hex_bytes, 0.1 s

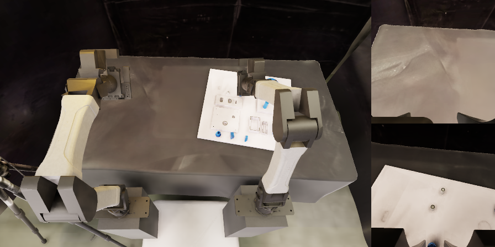R 242 789 624, -2 70 71, 100 -1 4, 28. L -241 609 476, -1 69 72, 100 0 2, 73. Camera 821, -1 86 51, 100 1 0

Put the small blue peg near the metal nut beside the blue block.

7F68067FE8008008009F0800800800800800800030
